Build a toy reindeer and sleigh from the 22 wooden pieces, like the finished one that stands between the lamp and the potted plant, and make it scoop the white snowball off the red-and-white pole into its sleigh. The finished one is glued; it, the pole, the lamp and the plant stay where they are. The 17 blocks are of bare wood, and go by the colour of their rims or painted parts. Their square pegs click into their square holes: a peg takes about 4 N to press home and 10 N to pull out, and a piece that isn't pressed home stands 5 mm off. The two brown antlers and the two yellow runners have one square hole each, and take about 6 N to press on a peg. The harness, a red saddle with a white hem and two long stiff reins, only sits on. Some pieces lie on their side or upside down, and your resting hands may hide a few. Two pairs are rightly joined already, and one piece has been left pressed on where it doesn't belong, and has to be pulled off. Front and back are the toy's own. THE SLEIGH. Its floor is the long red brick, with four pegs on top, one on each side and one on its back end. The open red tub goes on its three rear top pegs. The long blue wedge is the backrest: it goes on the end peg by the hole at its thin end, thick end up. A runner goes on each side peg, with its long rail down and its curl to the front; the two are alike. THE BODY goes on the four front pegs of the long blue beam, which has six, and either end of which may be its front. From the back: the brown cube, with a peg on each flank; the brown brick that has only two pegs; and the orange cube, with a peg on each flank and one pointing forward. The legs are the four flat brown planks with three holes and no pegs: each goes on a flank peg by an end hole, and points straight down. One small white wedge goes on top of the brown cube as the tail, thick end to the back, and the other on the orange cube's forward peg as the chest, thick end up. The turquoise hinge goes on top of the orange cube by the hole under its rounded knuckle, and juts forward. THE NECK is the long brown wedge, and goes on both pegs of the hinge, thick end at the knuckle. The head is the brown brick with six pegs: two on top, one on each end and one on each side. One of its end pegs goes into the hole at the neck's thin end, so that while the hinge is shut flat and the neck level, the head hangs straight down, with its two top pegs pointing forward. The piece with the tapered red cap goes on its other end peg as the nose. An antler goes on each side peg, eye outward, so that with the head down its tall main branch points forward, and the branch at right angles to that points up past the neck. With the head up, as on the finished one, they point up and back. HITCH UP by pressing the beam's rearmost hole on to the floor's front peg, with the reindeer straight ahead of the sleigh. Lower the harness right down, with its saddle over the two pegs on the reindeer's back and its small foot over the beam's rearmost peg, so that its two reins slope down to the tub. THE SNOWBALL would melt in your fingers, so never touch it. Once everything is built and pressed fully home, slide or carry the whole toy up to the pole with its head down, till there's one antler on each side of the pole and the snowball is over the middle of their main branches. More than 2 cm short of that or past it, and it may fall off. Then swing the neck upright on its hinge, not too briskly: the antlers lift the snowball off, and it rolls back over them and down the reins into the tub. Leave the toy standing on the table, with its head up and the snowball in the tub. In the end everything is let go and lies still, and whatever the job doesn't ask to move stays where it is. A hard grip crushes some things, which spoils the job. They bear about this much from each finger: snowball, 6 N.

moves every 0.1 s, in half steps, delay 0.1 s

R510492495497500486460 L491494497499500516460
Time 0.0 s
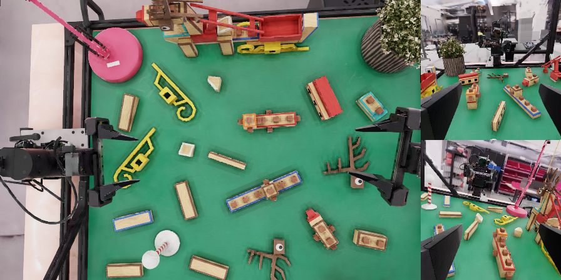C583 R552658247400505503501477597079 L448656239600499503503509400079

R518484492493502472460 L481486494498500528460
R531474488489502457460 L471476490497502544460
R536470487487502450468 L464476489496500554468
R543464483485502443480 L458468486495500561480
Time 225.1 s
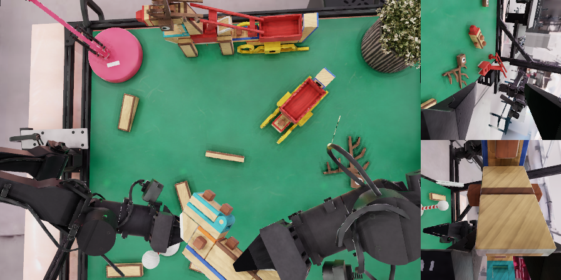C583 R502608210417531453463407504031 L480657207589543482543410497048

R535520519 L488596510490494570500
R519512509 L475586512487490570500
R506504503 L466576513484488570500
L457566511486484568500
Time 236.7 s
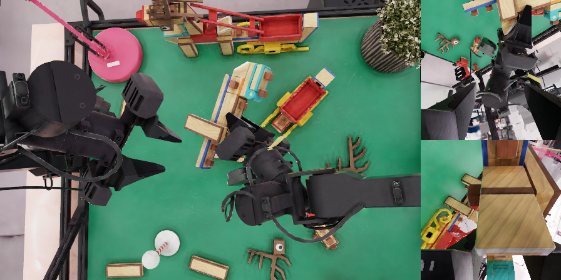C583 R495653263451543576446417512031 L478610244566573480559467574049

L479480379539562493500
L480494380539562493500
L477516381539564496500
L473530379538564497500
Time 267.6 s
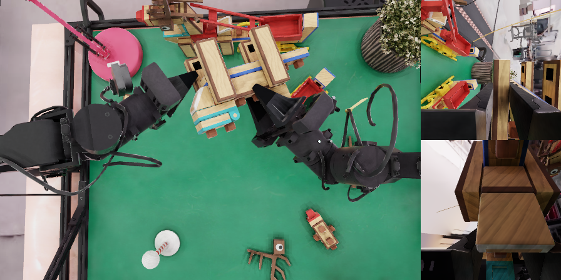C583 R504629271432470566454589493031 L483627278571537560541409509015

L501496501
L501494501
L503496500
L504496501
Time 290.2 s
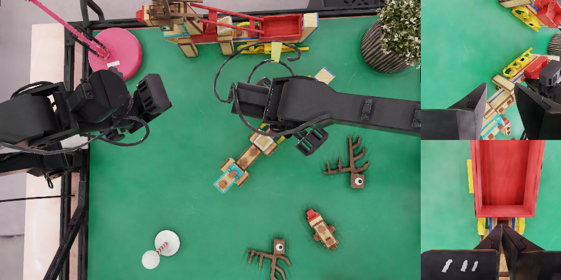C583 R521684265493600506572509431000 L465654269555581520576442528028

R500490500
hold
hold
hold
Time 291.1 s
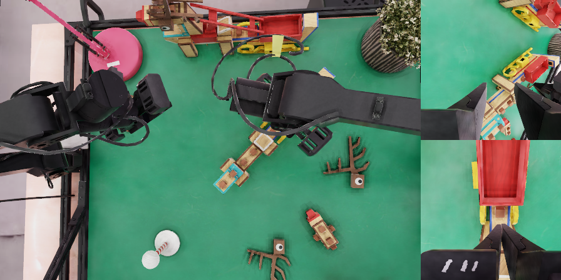C583 R521675264493600506572509431004 L465654269555581520576442528028

R494450415510454501540
R496476384514436502523
R502490368517426502510
R509490372516428504500
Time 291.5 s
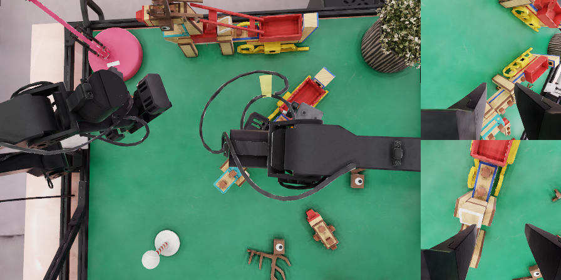C583 R521666246489599510591514461051 L465654269555581520576442528028

R519492373517428505500
R527492374517428505500
R537492378517428505500
R544492382516428506500
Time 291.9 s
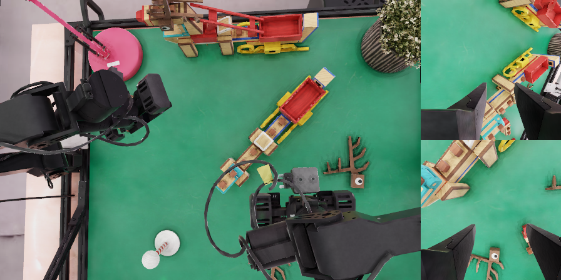C583 R525664221480597513598519512052 L465654269555581520576442528028

R554494386516428506500
R560494389516428509500
R567494396516428509500
R571496400516428509500
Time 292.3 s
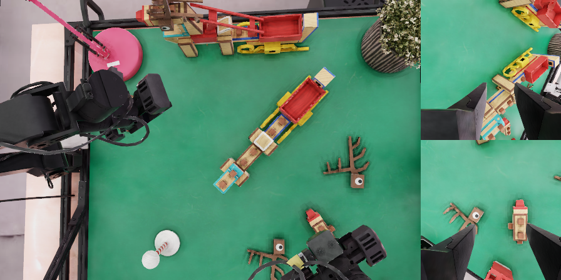C583 R536663198469594510578520560052 L465654269555581520576442528028

R577498405517430511500
R580500411516430512500
R583506419515430514500
R584512425515430514500
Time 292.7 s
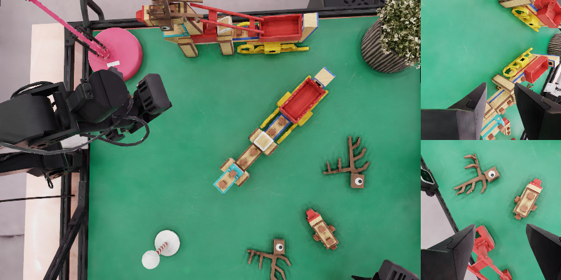C583 R551662179458591502538516591052 L465654269555581520576442528028

R573522436515438514500
R563528447513444512500
R533540468509462508500
R511546480503476506500
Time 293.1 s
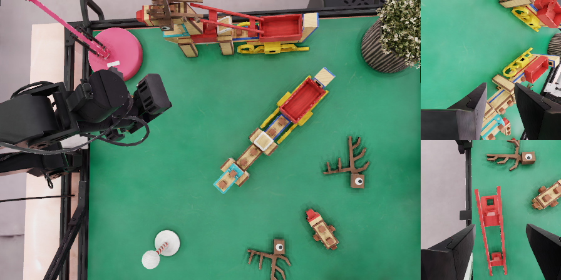C583 R565667167453587490496509600052 L465654269555581520576442528028

R498530493503490503500
R499510499
hold
hold
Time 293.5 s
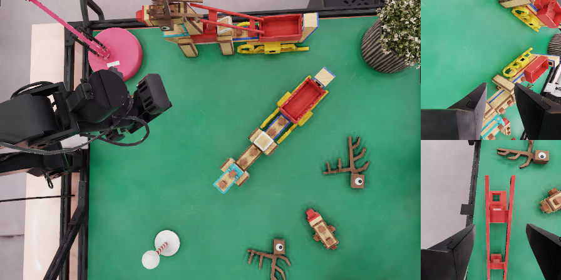C583 R565672165452587488488507599052 L465654269555581520576442528028

hold
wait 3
R490514499
R481526496
R479536497
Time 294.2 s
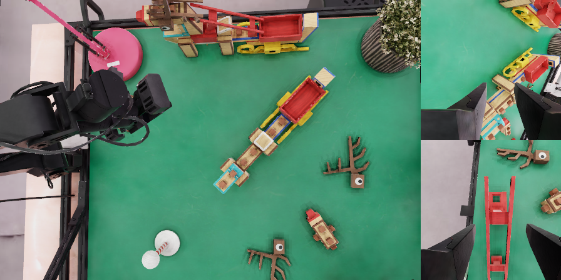C583 R564673165452587488489507599052 L465654269555581520576442528028

R480536498
R484530499
R487520499
R493512499
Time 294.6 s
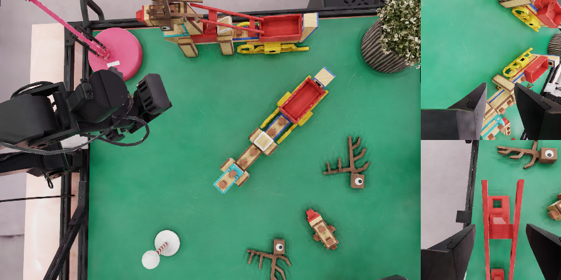C583 R560680165452587488489507599052 L465654269555581520576442528028

R499506499
R499504499499500501467
R500502500499500501467
R500502500500498500479
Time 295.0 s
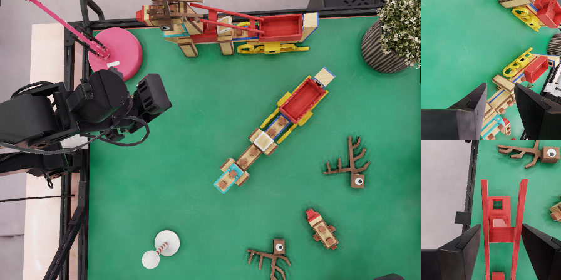C583 R560681165451587488489508599034 L465654269555581520576442528028

R500500500500498500486
R500500500500500500486
R500500500500500500486
hold
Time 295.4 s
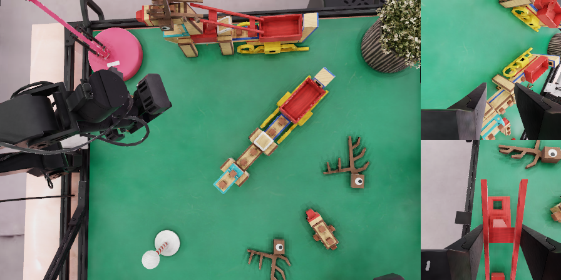C583 R560681165451587488488508599034 L465654269555581520576442528028

hold
R499472499 L513490480501508499500
R499444499 L525482461504518496500
R493410493499498499490 L536470435504528493500
R491394492500496497490 L538466421503532491500
R483378495496490496490 L535464418503532491500
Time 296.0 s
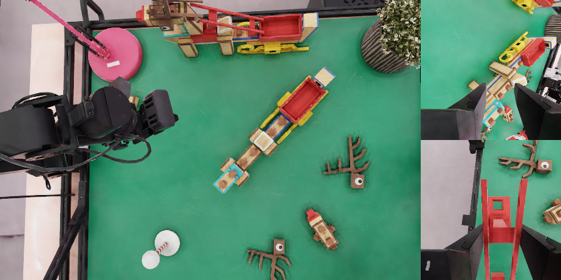C583 R559669164452587487488508599034 L470650259559579514577439516028

R479372502496486496490 L530468421501530493500
R469374507494478495490 L522474436501524496500
R465374508491470495490 L516480447501520496500
R444396528493464496490 L507490471500510497500
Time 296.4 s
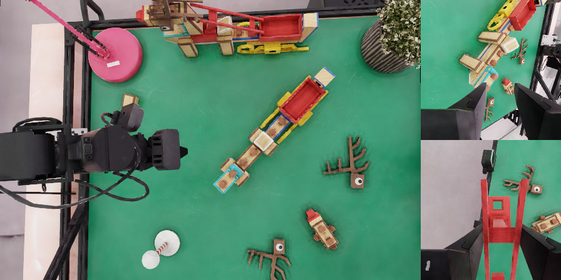C583 R554643164457588478477512596034 L475644244565576503576435500028

R428412545497462497490 L501498490
R413450567501466499490 L500500500
R410476580504468498490
R411500590506474500490
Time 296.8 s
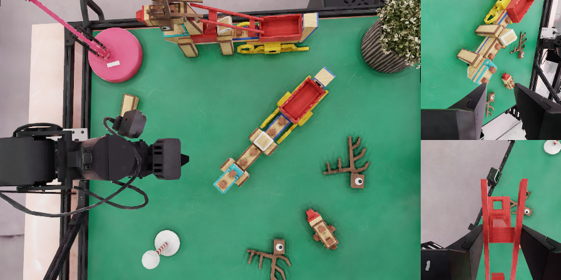C583 R536629176468588467452515587034 L475643242565576502576435498028

R416508594507476501490
R422518599506480500490
R426522603506482500490
R436524607503484500490
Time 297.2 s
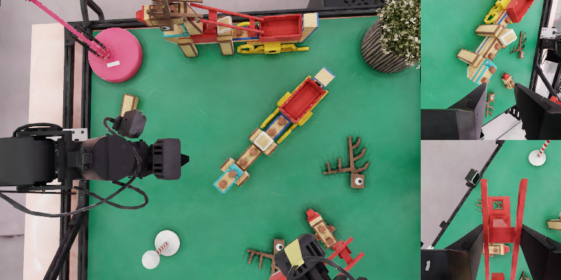C583 R521631193472590466442513580034 L475643242565576502576435498028

R440526611501484501490
R450526615500486503490
R455526619502486504490
R466526619500486506490
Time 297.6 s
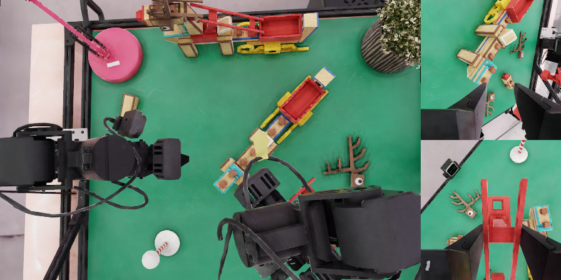C583 R510636216475590463434512574034 L475643242565576502576435498028

R473526620499488507490
R484526608497488509490
R489524597497490509490
R498522572499492507490
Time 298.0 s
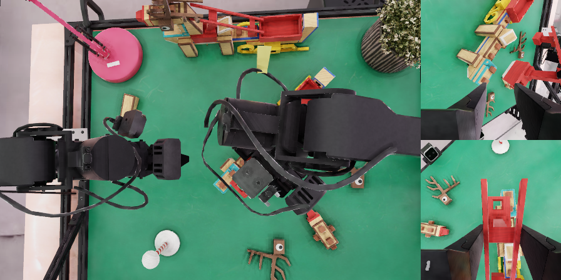C583 R505641239474588460428510568034 L475643242565576502576435498028

R505522554500496506490
R504514525
R502502507
hold
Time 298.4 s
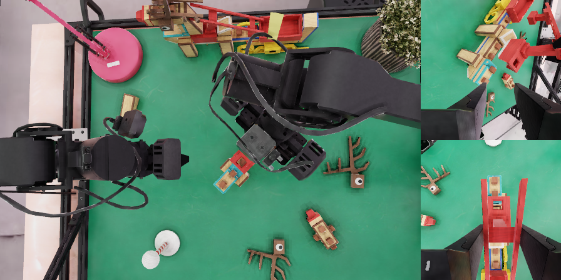C583 R506645248473587459426508566034 L475643242565576502576435498028

hold
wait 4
R499502501497498500490
R499504504
R497508503
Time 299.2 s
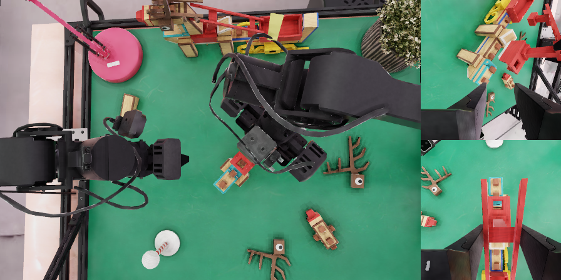C583 R506645248472586458425508566034 L475643242565576502576435498028

R499510501
R500510500
R500508500
R501508501
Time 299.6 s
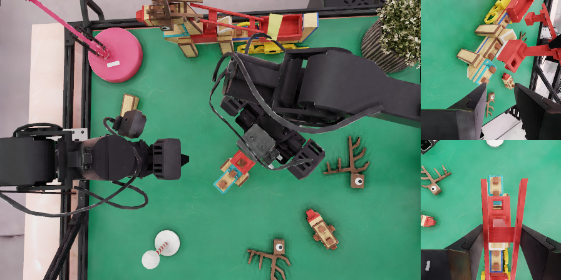C583 R506647248473586457425509566034 L475643242565576502576435498028

R500510500
R500510500
R500508500
R500508500
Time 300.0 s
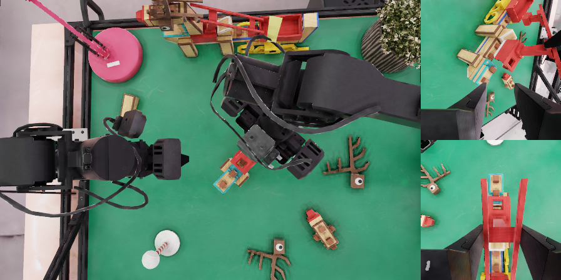C583 R506648248473586457425509566034 L475643242565576502576435498028

R500510500
R500510503
R499508501
R500508500
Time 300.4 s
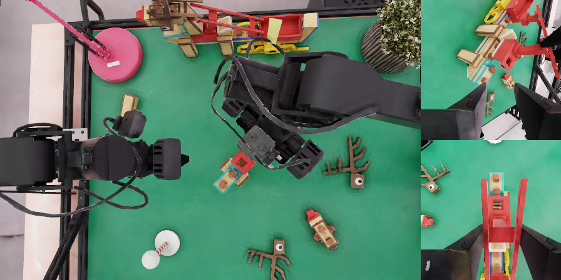C583 R506650248473586457425509566034 L475643242565576502576435498028

R500510500
R500512500
R500510503
R500510503
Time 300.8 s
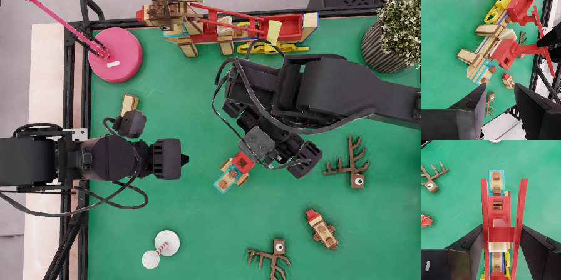C583 R506652248473586457425509566034 L475643242565576502576435498028

R500508500
R500508500
R500506500
R500506500
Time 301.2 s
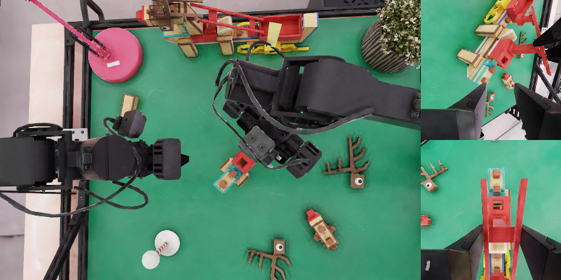C583 R506654248473586457425509566034 L475643242565576502576435498028

R500506500
hold
hold
hold
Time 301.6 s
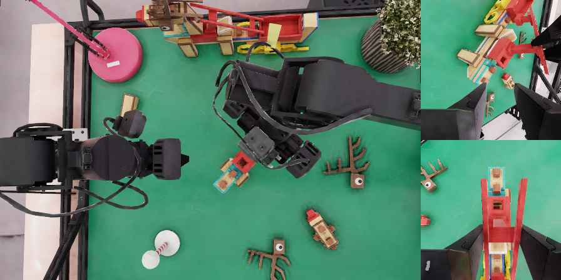C583 R506654248473586457425509566034 L475643242565576502576435498028

hold
R499502501503500500490
R500504503
R500508503
R500510500
R500510500
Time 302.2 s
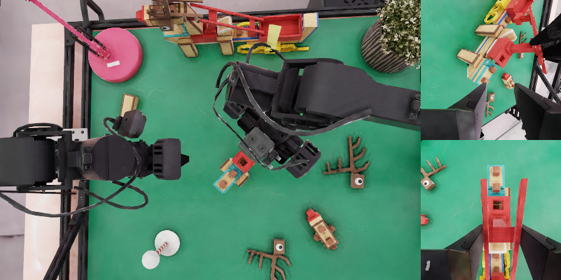C583 R506656248473587458425508566034 L475643242565576502576435498028

R500508500
R500508500
R500508500
R500510500
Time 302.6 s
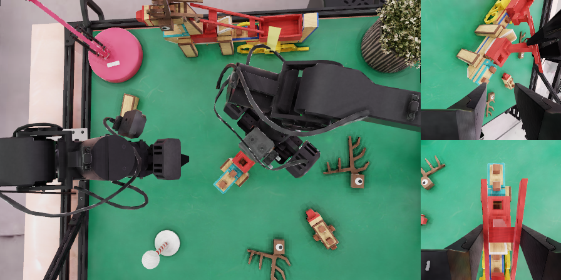C583 R506657248473587458425508566034 L475643242565576502576435498028

R500508500
R500508500
R500508500
R500510500
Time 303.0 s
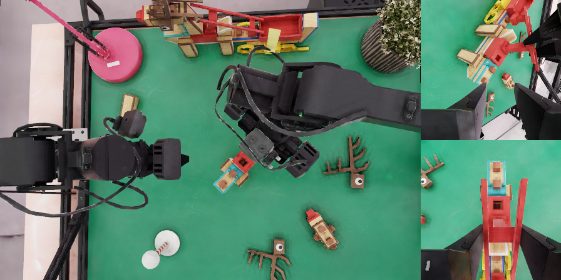C583 R506659248473587458425508566034 L475643242565576502576435498028

R500508500
R499508501
R500508500
R501510501
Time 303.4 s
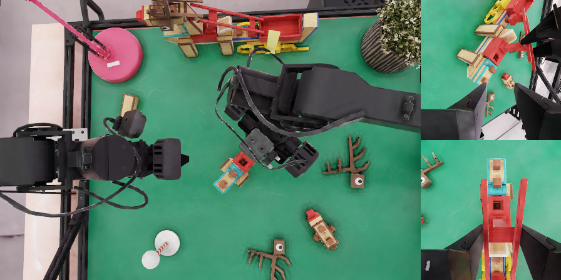C583 R506661248473587458425508566034 L475643242565576502576435498028

R500512500
R499508501
R501506501
R503508500
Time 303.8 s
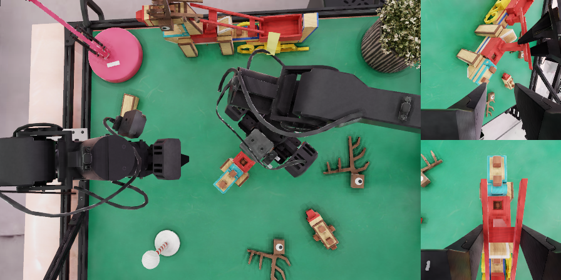C583 R506662248473587458425508566034 L475643242565576502576435498028

R500508500
R497506503
R499508501
R499510499
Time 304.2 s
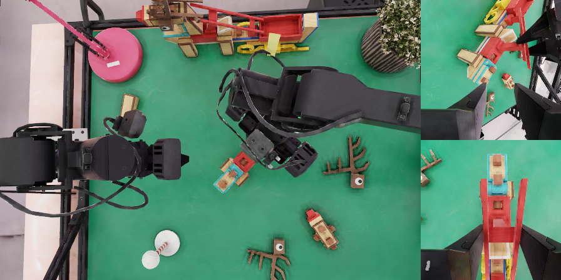C583 R506663248472587458425508566034 L475643242565576502576435498028

R500510500
R503510500
R501510501
R499508504
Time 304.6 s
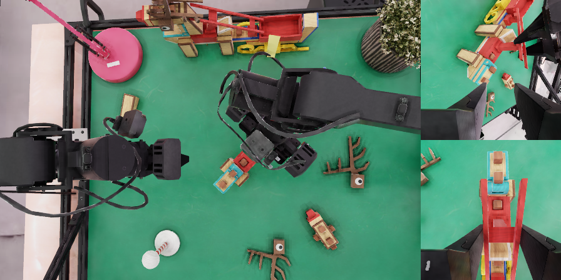C583 R506665248472587458425508566034 L475643242565576502576435498028

R500510503
R500512500
R501512501
R500500500500500500490
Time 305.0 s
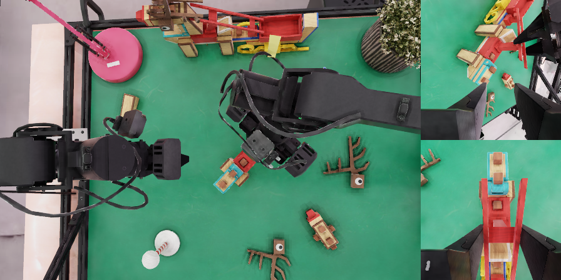C583 R506665248471586458425507566034 L475643242565576502576435498028

R500500500
hold
R500504500
R501500501
R501498501
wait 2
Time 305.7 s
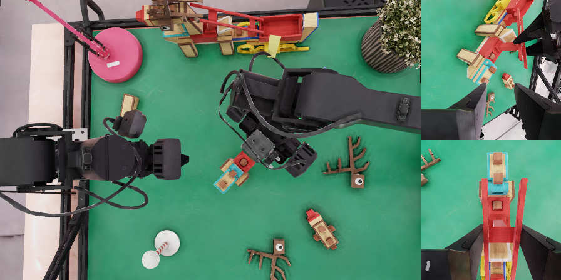C583 R506665248471586458425507566034 L475643242565576502576435498028

hold
hold
R499500501500500500514
R499500501500500500514
R500500500500500500511
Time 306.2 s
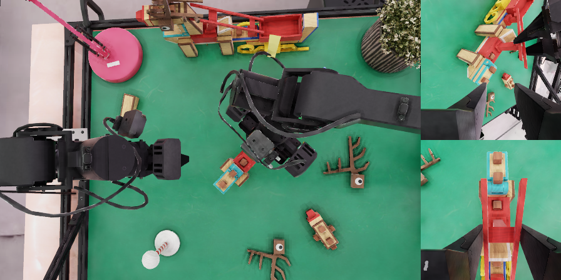C583 R506665248472586458425507566040 L475643242565576502576435498028

hold
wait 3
R509474508
R518450519
R511424497510492498500
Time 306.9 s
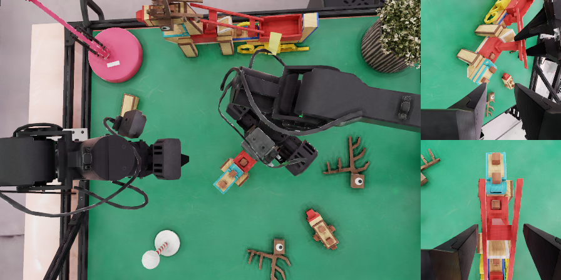C583 R507662250472586458425507566046 L475643242565576502576435498028

R507412466518484495500
R508446415529472489500
R516486386536466485500
R522520370541462486500
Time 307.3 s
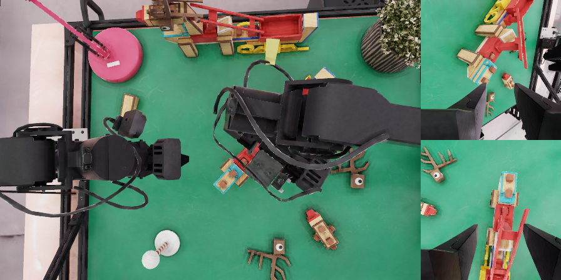C583 R509649239481593468416502555046 L475643242565576502576435498028

R527526374541462489500
R535530377542462493500
R541530380542462496500
R547532382544462503500
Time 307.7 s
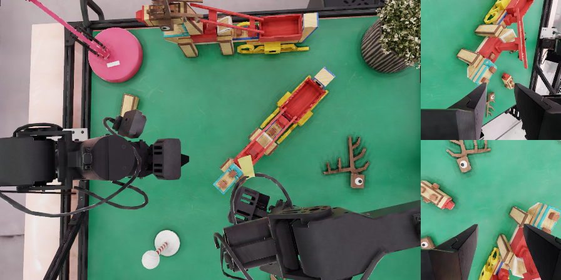C583 R515654213494600493404496529046 L475643242565576502576435498028

R551530384543460507500
R561528387543458510500
R567528393543458513500
R577528400543456515500
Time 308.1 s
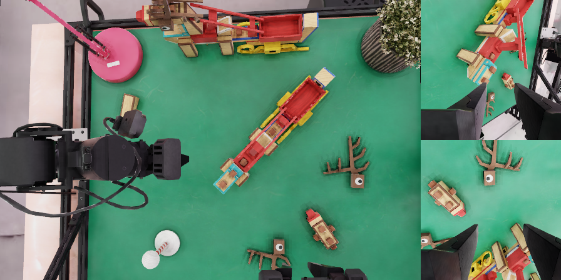C583 R527660190487597520401487497046 L475643242565576502576435498028

R584530404543454518500
R592544424547454517500
R597558443549454515500
R574580506550470500500
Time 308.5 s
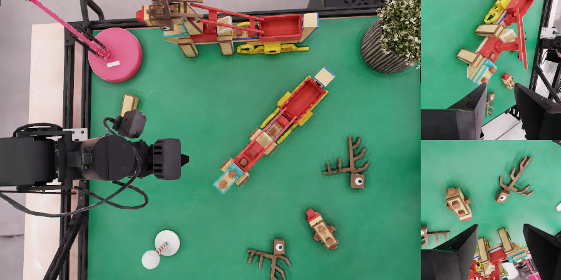C583 R545668172466585541410482461046 L475643242565576502576435498028

R551594553546488488500
R521590577538500486500
R508578570526500489500
R496558557514500494500
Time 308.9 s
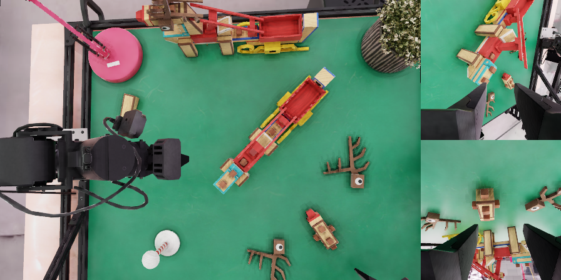C583 R554685182466572560413501450046 L475643242565576502576435498028

R490546546508500497500
R492524523
R496508507
hold
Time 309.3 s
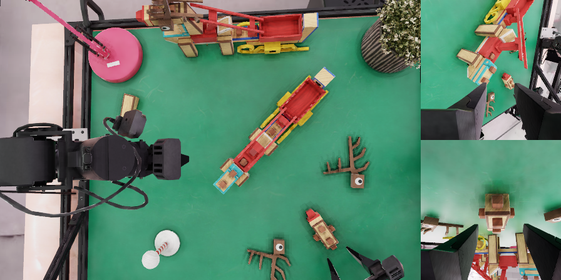C583 R553693189467570563413505450046 L475643242565576502576435498028

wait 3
R496510510
R491522522
R487528526
R485526522
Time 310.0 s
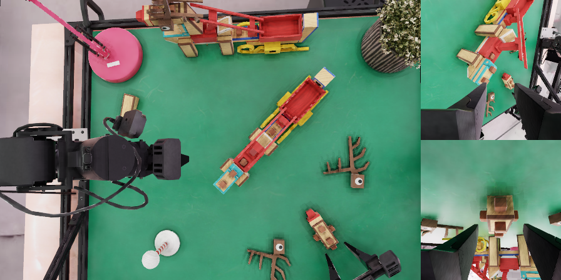C583 R552696191467570563414505450046 L475643242565576502576435498028

R488522519
R491518516
R495508509
R499504504
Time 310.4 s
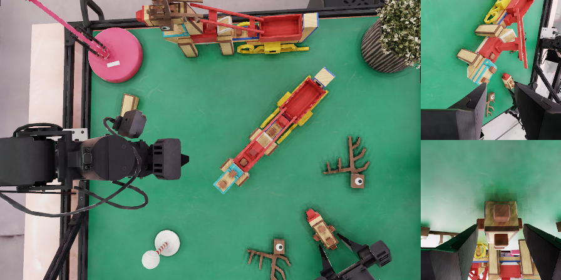C583 R549700195467570563413504450046 L475643242565576502576435498028

R499502501501498499470
R499500501501498499470
R499500501500500500481
R500500500500500500486
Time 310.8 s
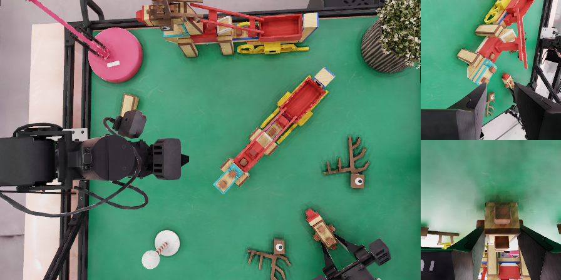C583 R549700195467570563414506449031 L475643242565576502576435498028

R500500500500500500486
R500500500500500500486
R494476500 L503498494508514500500
R490452499499498499490 L508498488517528499500
R459440500493488493490 L512498481527544498500
R431438501490478488490 L515498478534554496500
